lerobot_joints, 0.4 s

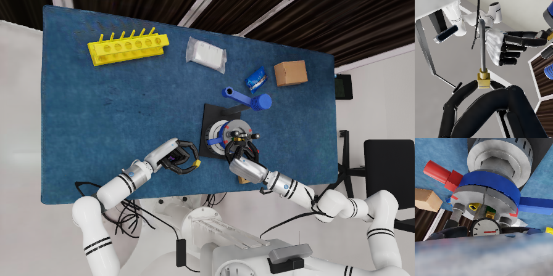R joints 44 -103 51 -117 18 40 142, 383 31 181, 68 -24 -70, 3 96 -29, 42, tips -13 93 124, -29 128 147, -26 72 85, -38 80 64, -56 81 57. L joints -7 -103 -86 -53 -135 73 189, 323 193 206, -23 -81 55, 85 -44 -29, 16, tips 21 98 107, 47 119 135, 41 79 83, 54 82 67, 68 86 54. Camera 345 507 967, 6 -42 -91, -1 -91 42
{"right_j1.pos": 44.1, "right_j2.pos": -103.2, "right_j3.pos": 50.6, "right_j4.pos": -116.8, "right_j5.pos": 18.0, "right_j6.pos": 39.5, "right_j7.pos": 142.3, "right_grip.pos": 43, "right_thumb_x.pos": -13.2, "right_thumb_y.pos": 93.0, "right_thumb_z.pos": 124.0, "right_index_x.pos": -28.7, "right_index_y.pos": 127.5, "right_index_z.pos": 147.0, "right_middle_x.pos": -25.9, "right_middle_y.pos": 71.6, "right_middle_z.pos": 85.4, "right_ring_x.pos": -37.6, "right_ring_y.pos": 79.9, "right_ring_z.pos": 64.4, "right_little_x.pos": -55.7, "right_little_y.pos": 81.0, "right_little_z.pos": 57.0, "left_j1.pos": -7.3, "left_j2.pos": -102.6, "left_j3.pos": -86.0, "left_j4.pos": -53.3, "left_j5.pos": -134.9, "left_j6.pos": 73.0, "left_j7.pos": 189.1, "left_grip.pos": 17, "left_thumb_x.pos": 21.4, "left_thumb_y.pos": 97.7, "left_thumb_z.pos": 107.4, "left_index_x.pos": 47.3, "left_index_y.pos": 118.7, "left_index_z.pos": 134.9, "left_middle_x.pos": 40.6, "left_middle_y.pos": 79.3, "left_middle_z.pos": 83.0, "left_ring_x.pos": 53.7, "left_ring_y.pos": 82.0, "left_ring_z.pos": 66.9, "left_little_x.pos": 68.0, "left_little_y.pos": 85.6, "left_little_z.pos": 54.1}

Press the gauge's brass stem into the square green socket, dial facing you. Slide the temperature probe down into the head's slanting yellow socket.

{"right_j1.pos": 49.0, "right_j2.pos": -104.5, "right_j3.pos": 57.7, "right_j4.pos": -121.6, "right_j5.pos": 23.8, "right_j6.pos": 49.2, "right_j7.pos": 148.6, "right_grip.pos": 51, "right_thumb_x.pos": -13.0, "right_thumb_y.pos": 93.5, "right_thumb_z.pos": 123.3, "right_index_x.pos": -28.7, "right_index_y.pos": 127.1, "right_index_z.pos": 147.0, "right_middle_x.pos": -25.8, "right_middle_y.pos": 71.6, "right_middle_z.pos": 85.4, "right_ring_x.pos": -37.6, "right_ring_y.pos": 79.9, "right_ring_z.pos": 64.4, "right_little_x.pos": -55.7, "right_little_y.pos": 81.0, "right_little_z.pos": 57.0, "left_j1.pos": -7.3, "left_j2.pos": -102.6, "left_j3.pos": -86.0, "left_j4.pos": -53.3, "left_j5.pos": -134.9, "left_j6.pos": 73.0, "left_j7.pos": 189.1, "left_grip.pos": 0, "left_thumb_x.pos": 21.6, "left_thumb_y.pos": 97.6, "left_thumb_z.pos": 107.6, "left_index_x.pos": 47.2, "left_index_y.pos": 118.1, "left_index_z.pos": 134.7, "left_middle_x.pos": 40.6, "left_middle_y.pos": 79.3, "left_middle_z.pos": 83.0, "left_ring_x.pos": 53.7, "left_ring_y.pos": 82.0, "left_ring_z.pos": 66.9, "left_little_x.pos": 68.0, "left_little_y.pos": 85.6, "left_little_z.pos": 54.2}
